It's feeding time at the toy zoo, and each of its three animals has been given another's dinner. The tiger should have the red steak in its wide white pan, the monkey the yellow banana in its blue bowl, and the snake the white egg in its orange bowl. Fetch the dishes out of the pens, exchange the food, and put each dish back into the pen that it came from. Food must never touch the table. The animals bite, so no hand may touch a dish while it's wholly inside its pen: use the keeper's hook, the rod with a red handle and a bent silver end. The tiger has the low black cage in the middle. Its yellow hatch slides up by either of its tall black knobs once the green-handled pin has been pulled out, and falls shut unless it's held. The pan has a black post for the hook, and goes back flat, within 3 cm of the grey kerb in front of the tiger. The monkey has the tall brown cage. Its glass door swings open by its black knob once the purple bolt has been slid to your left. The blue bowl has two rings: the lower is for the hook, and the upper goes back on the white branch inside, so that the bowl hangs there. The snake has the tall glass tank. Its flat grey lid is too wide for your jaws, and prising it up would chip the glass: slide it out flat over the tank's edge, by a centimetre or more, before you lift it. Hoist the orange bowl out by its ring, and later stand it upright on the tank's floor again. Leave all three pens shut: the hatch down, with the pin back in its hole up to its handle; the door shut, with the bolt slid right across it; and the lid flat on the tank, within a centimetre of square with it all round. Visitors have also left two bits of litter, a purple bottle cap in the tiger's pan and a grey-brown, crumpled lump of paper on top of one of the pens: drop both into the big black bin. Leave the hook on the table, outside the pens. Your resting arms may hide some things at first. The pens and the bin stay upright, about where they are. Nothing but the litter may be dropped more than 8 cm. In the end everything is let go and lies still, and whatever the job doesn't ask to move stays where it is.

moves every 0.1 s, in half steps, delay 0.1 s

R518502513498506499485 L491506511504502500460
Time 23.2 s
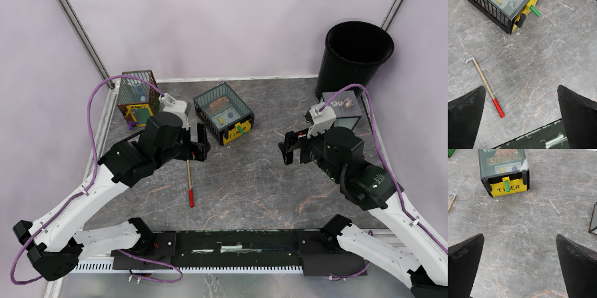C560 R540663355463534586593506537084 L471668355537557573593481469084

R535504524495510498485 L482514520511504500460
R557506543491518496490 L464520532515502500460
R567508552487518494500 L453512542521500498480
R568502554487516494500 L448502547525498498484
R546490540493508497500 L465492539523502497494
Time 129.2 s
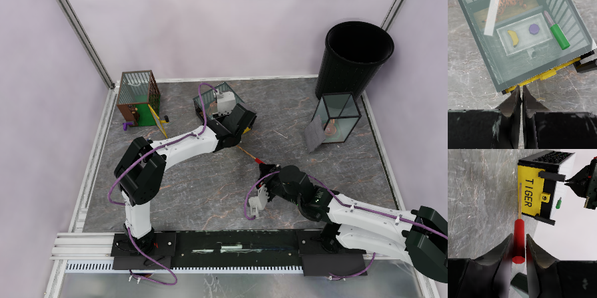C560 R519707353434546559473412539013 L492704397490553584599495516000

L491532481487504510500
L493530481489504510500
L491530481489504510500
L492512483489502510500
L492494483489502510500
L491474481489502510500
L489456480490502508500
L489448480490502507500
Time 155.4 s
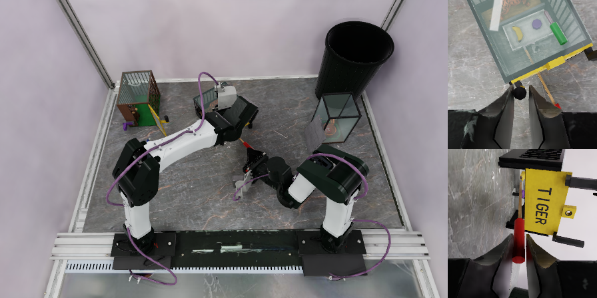C560 R511719377434528570485404524013 L492697394488557581599500514015

R517514497488502492490
R515514496488502492490
R513502495492502494490
R508494493493500497490
R503492493495498498490
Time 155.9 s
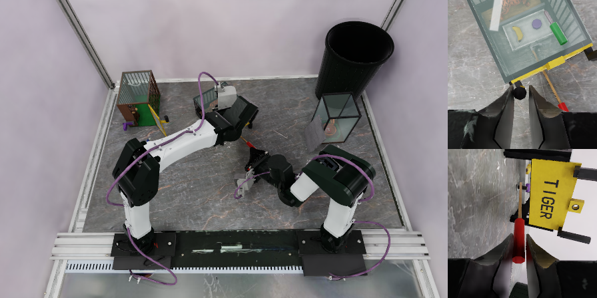C560 R513720377436532570483406528013 L492697394488557581599500514015

R502494495
R500498496
R500500496
R498498495
R498496495
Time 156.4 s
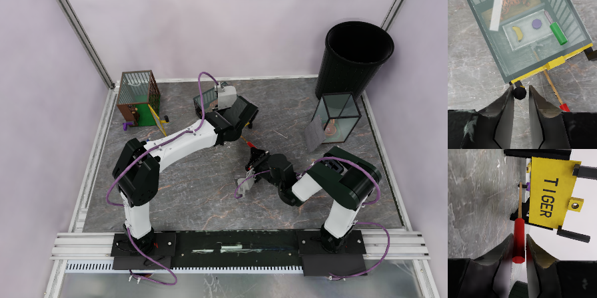C560 R513720377436534569482406529013 L492697394488557581599500514015

R498496495
R497496497
R497498497
hold
hold
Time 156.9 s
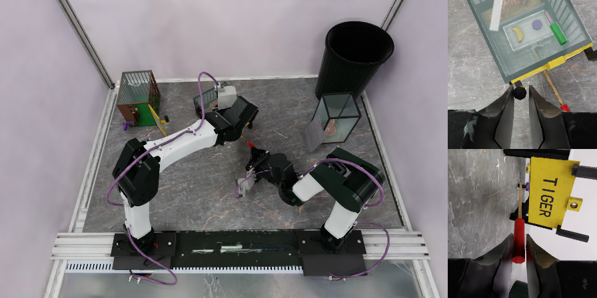C560 R513719376436535569481406530013 L492697394488557581599500514015

hold
hold
R507514490492500494490
R513528480484500486490
R521530463476498480490
R527534449470496474490
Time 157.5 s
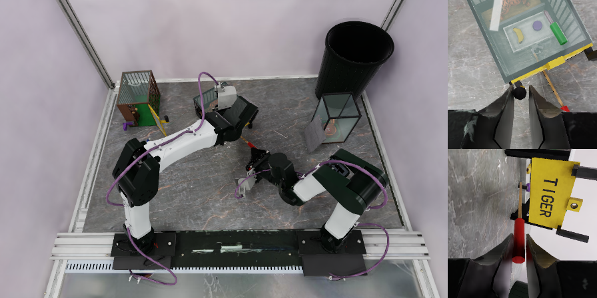C560 R514718375437537568480407531013 L492697394488557581599500514015

R531530435468494473490
R532528429469494471490
R534528425469492471490
R534528423471492472490
R540528426472494474490
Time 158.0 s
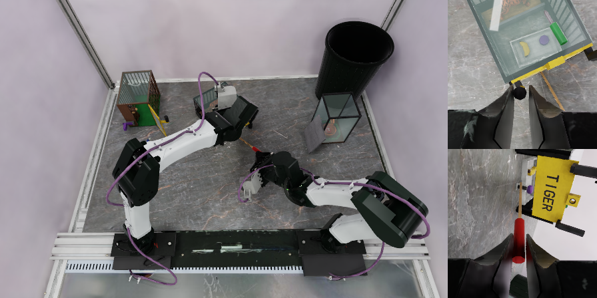C560 R518713367438548562471413539013 L492697394488557581599500514015

R539528428474494475490
R541528428476494476490
R542528431478494477490
R545526435479494479490
R541524442482496481490
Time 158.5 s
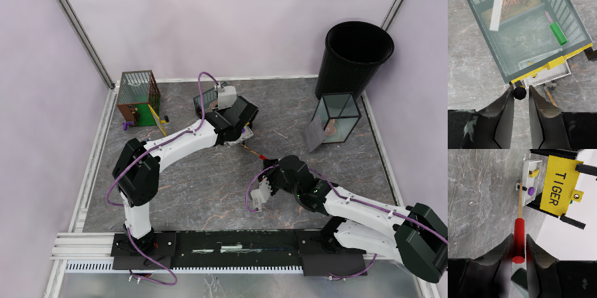C560 R524710357440555558465417543013 L492697394488557581599500514015

R533526451484496482490
R530518458489496486490
R528506462493498490490
R525500469496498494490
R520496476497498497490
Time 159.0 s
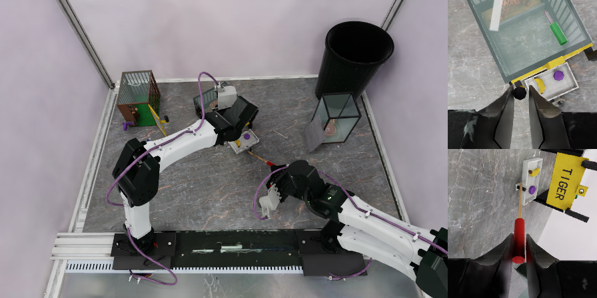C560 R530707350440557556464418544013 L492697394488557581599500514015

R511508485496498494490
R507518490493498492490
R501520492493498492490
R501518494494498493490
R501520492494498493490
R501520494494498493490
R502518495494500493490
R502518495494500493490
R502518495494500493490
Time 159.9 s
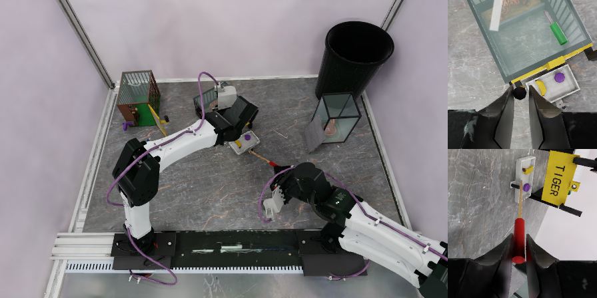C560 R530705349439556556464417543013 L492697394488557581599500514015

R505518494494500493490
R505518494494500493490
R503504499
R498494504
R498494504
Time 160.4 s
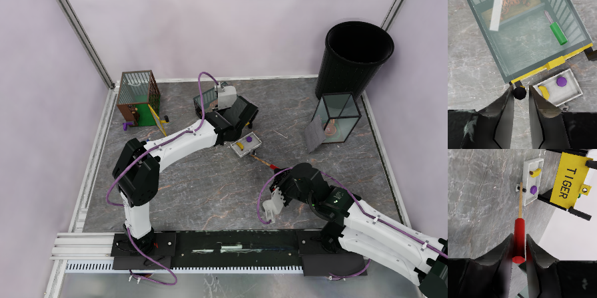C560 R531708348441560554461421546013 L492697394488557581599500514015

R498494504
R498494504
R498494504
R498494504
R498494504
R498494504
R497494501
R497494501
R497494501
R497496501
R497496501
R497490501505500504490 L502516501501500498490
R500484500506500507490 L502534501
R500470500510500511490 L502550501
R500462500511500514490 L504562502
R502468501510500511490 L502566501
R504478500507502508490 L500570500498500499490
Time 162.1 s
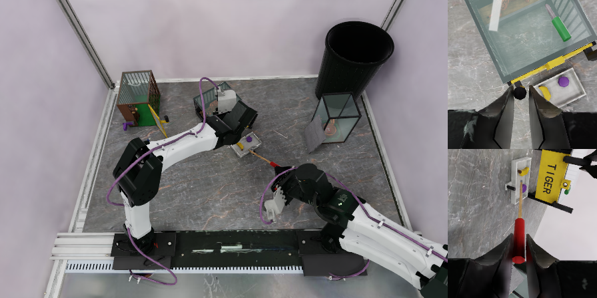C560 R531703348438553557466416541013 L492702394489557581599500513015

R510482502497510501490 L497560497
R516476503491516496490 L495552496497500501490
R520452505486520492490 L497522497
R517426506485522489490 L500498500
R516438503487518490490 L500494500
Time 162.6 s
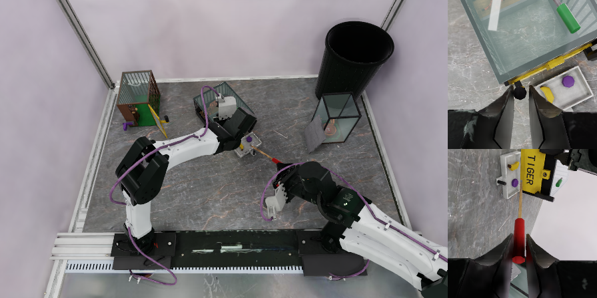C560 R532695348439552560469415543013 L492709394489557582599500513015

R529444504483516488490 L500494500498500499515
R543452506479516488490 L502494501498500499515
R545452507479514488490 L502496501498500499515
R548444511481514489490 L506492505502498495500
R549448509482510487490 L511488509504498491500
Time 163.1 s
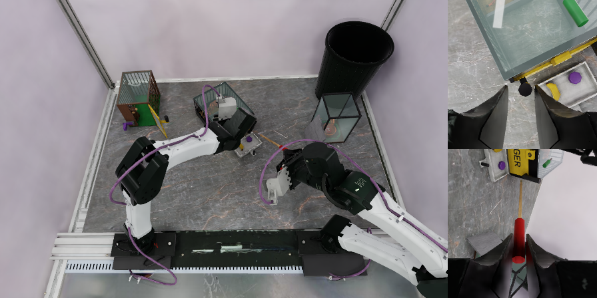C560 R536678352447557563473419551013 L490710393487559580599505512029

R552448510480510487490 L511488509504498491500
R541464507486506487490 L511488509504498491500
R537466506485504489490 L511488509504498491500
R540464505483504488490 L509490509504498491500
R547446512483508490490 L508494506503498493500
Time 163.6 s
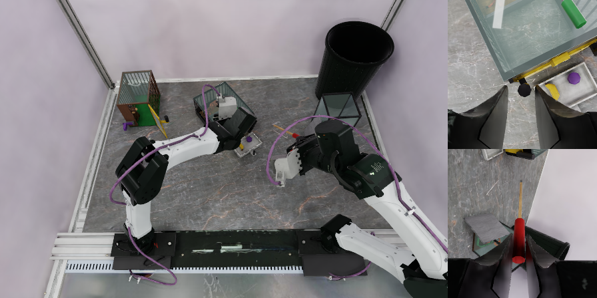C560 R543668355454562563475423558013 L491709393488558580599504512029

R539454511486508492490 L506496505502498495500
R538462508486506492490 L501496494502496496500
R542468508484506491490 L497496481500496500500
R554456517486510492490 L491496472498496504500
R561460530486512492490 L498474460499496502500
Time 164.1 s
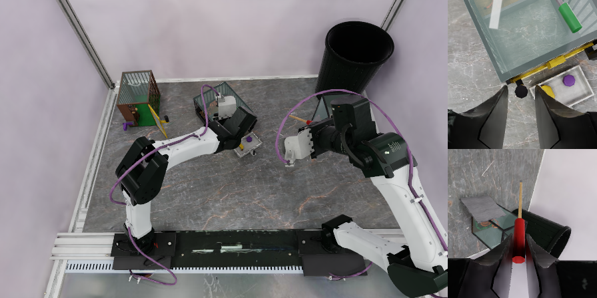C560 R553654361463566565481426564013 L491708394488558581599500515029

R565476531484510491490 L503450453501498503500
R557492524484508493490 L508436453504500500500
R556498521484506493490 L529452460506506496522
R555500520483506494490 L544482465505510494522
R557492519485508495490 L553512469502512496516
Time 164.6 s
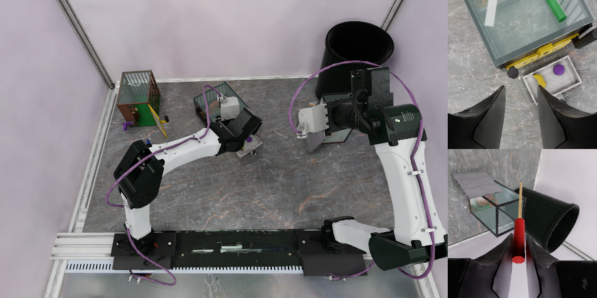C560 R565650369473572564486432572013 L496703388492558581599497513051

R555492520487508494490 L556534468500514500500
R544498515486506496490 L551552470496516505500
R535502509488504497490 L541560472494514508500
R531500505490502498490 L532560473492514507500
R524500504492502499490 L525552474492512507500
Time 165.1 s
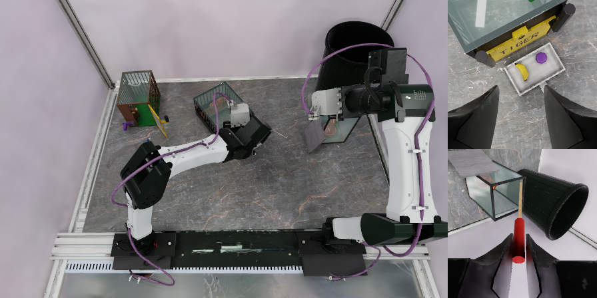C560 R575647375480575563491434575013 L504708384498558581600495506051

R519500502492500499490 L520546474494512508500
R515502500492500499490 L515546476493512510500
R513502499492500499490 L512542477493510510500
R513502499494500499490 L510540478492510512500
R514500502494500499490 L510536478494510513500
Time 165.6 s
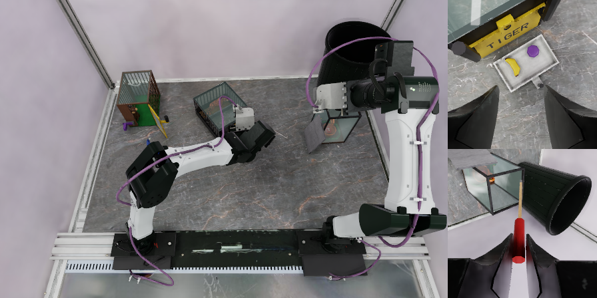C560 R578646377482576563492435576013 L508711383501560580600495503051

R514500502494500499490 L512532479494510513500
R511500500494500499490 L511526481495510511500
R506504496494498499490 L509522484496510509500
R504506491494498499490 L507516485497508507500
R504506491494498499490 L506514487499508508500
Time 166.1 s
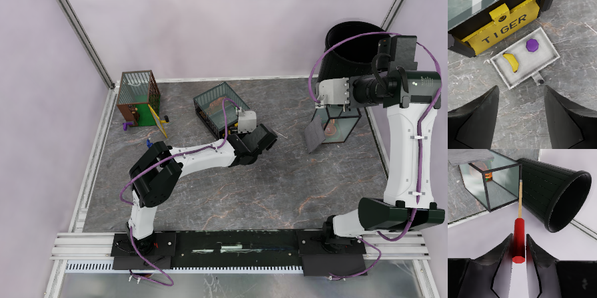C560 R580645379483576563493436576013 L509714382501561579600497501051

R504506491496498500490 L506514487499506508500
R503506493 L506514487499506508500
R503506493 L503514488499506508500
R498504495 L499510493499504506500
R497502497 L496504498
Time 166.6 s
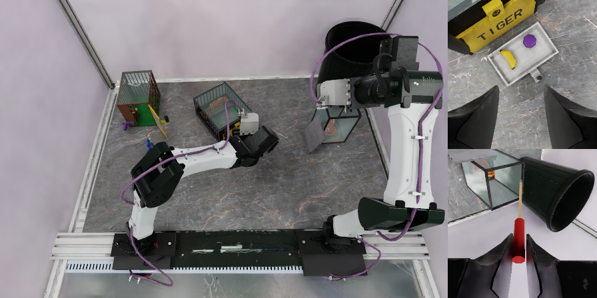C560 R581646378484577562493437577014 L510715380502562579600499498051

L496502500
L496504500
L496502500
L496502500
L496502500
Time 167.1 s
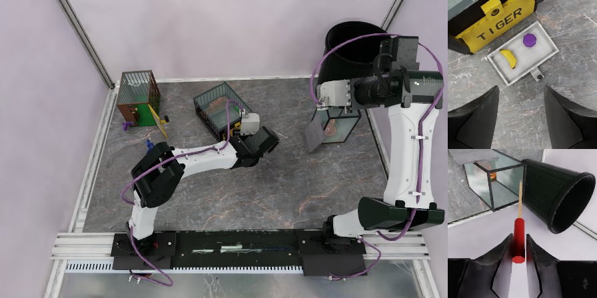C560 R580646377483577561493437578014 L510716380502562579600500497051

L496504500
L496502500
L496504498
L496502500
L496502500
L496502500
L496502498
L496502498
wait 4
R501518507494500499490 L490500508497486501484
R501536513489500500490 L479502517493474501484
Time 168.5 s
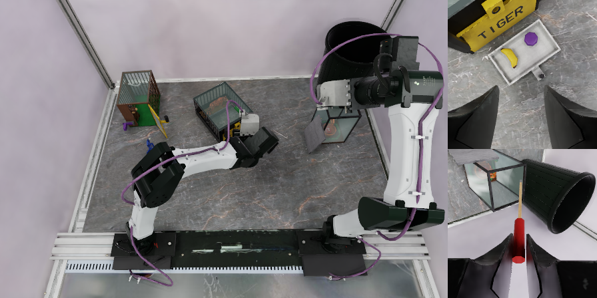C560 R580646377483577561493437578014 L510716380501562579600500498048

R501560522479500502490 L486510535488458501488
R500582529472500503490 L497512551487448499500
R501596533468500503490 L498514567488442497500
R500600535466500502490 L490518566486440498500
R501594533468500503490 L490520561488450497500
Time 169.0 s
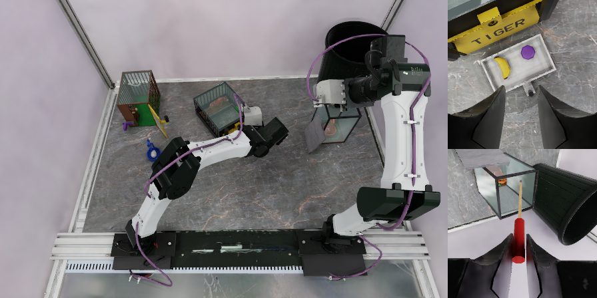C560 R581658383481585549493449586014 L514719390485566573597498523036

R501588531471500502490 L492522558489462495500
R501566518479500502490 L482518531491476500500
R500554511482500501490 L480524526493488501500
R500544504484500502490 L482526520495496502500
R498544504484500502490 L489528524
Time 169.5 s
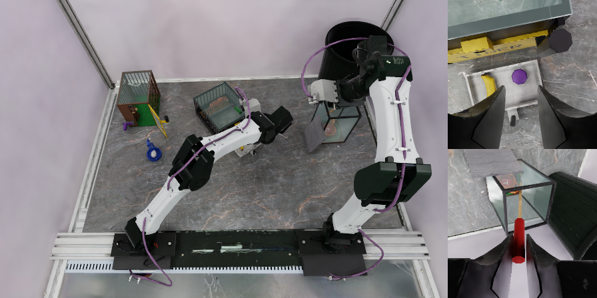C560 R581668389481590539494459591014 L515724398476568569593496537036

R498542504484500502490 L491532525
R499538502487500501490 L494534519
R499532497488500501490 L495528511495502502500
R499530497488500501490 L499518508
R499532497488500501490 L499512506
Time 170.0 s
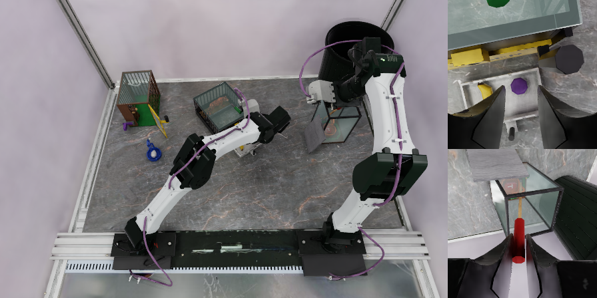C560 R581673391480592534494464593014 L514727401475568569593496537036

R500530496488500501490 L498512504
R498520499493500501490 L497512503494502499500
R499510502 L495512502494502499500
R499506502 L495514502493502501500
R499504502 L493514501493502501500
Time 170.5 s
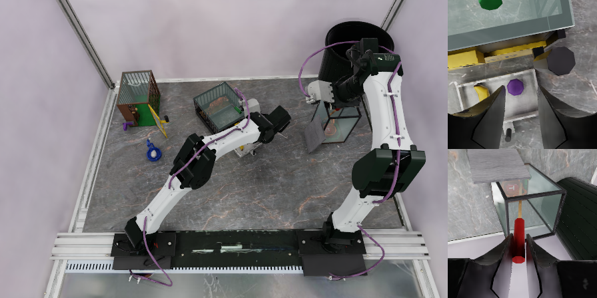C560 R582675392480592532494466594014 L515727401476568570593495537036

R498504495 L491512500493500501500
R498504490 L494510499
R499506488 L496506498
R499506488 L500502496
R499506488 L502496496
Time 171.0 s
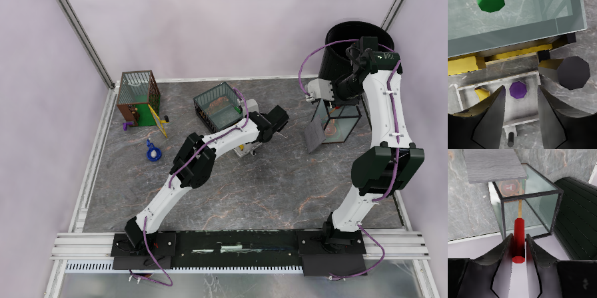C560 R582675393480592533494466594014 L514730401476570567593497537036

R498504490 L503490499
R499504493 L504488502
R498502495 L505488502
L505488502
L505488502
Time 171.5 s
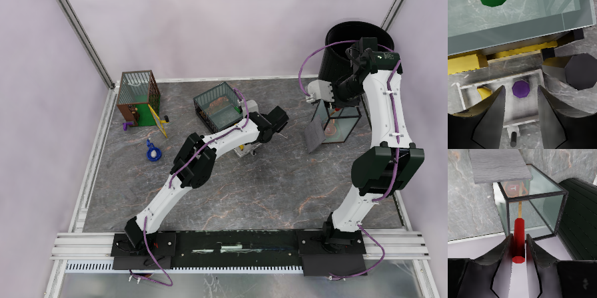C560 R582676392480593530494468594014 L514730401476570567593497537036

L504494502
L502494501
L502496501
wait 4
R505500502503502499490 L501494503510500502500
R510500502 L500490504519500506500
R518498504504506500490 L502494501522500510500
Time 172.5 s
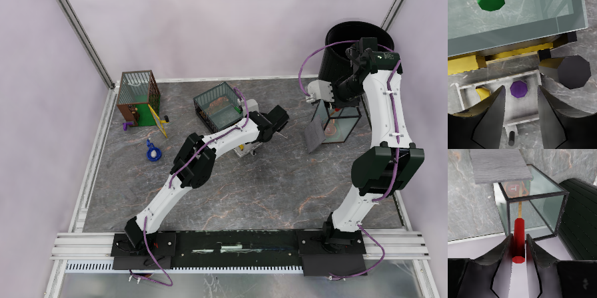C560 R582676392480593530494468595014 L514729402476569568593496537036

R526496505505508498490 L497496497521500512500
R527492503507508499490 L499494497515500507500
R526490501507508499490 L494498499507500503500
R524488500507508499490 L491496500505500502500
R523486497507508499490 L494494495506500505500
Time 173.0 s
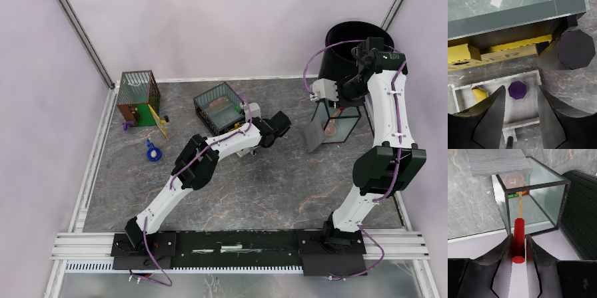C560 R586675392481593532498467594014 L514732401474565571593497536036

R520486496507506499490 L493504492505500509500
R515486496507504499490 L491514496504500511500
R506490496505502498490 L488516497502500510500
R498494495503500499490 L489520495502500510500
R495494496 L488520497499500506500
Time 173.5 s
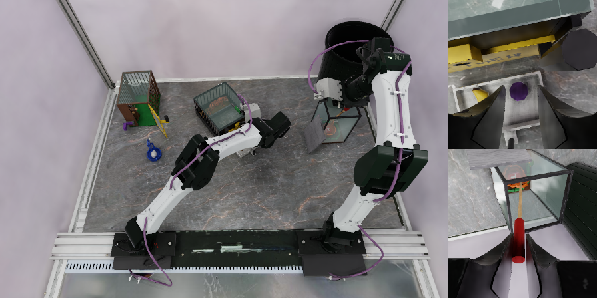C560 R589675392482593533501467594014 L514732401473564572593498537036

R495494496 L487520501498498505500
R496486494505500498490 L487520501498498505464
R497480492507500499490 L487520499498500505464
R498478490508500497490 L491522496498500505477
R497472488510500498490 L490526493496500505500
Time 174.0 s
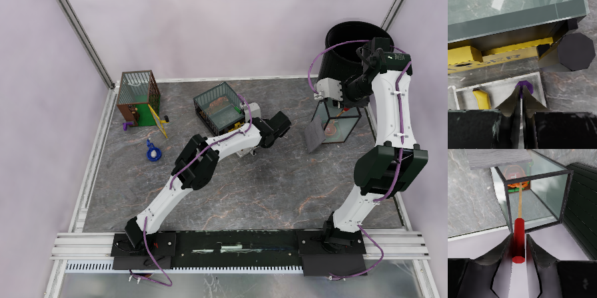C560 R589675392482593533501467594014 L514731402473564572593498537000

R495468487511500496490 L490526493496500505500
R496466485512500497490 L489526495496500505500
R495470487510500498490 L490526493496500505500
R499476488508500497490 L491524496
R498484490505500498490 L492524494496500505500
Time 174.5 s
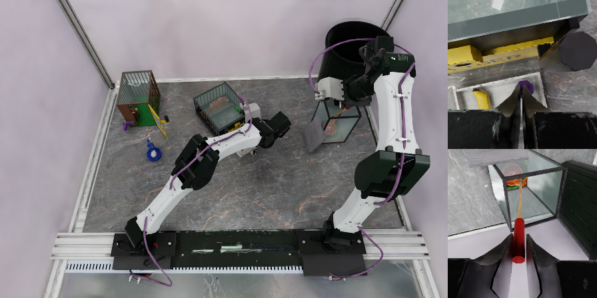C560 R588672390482591537501463593014 L514732402473563573593497537000

R497486492 L492522494496500505500
R497486492 L493522492494502504500
R497486492 L493522492494502504500
R497486492 L493522492494502504500
R499486493 L492522490494500504500
R501490494 L492522490492500503500
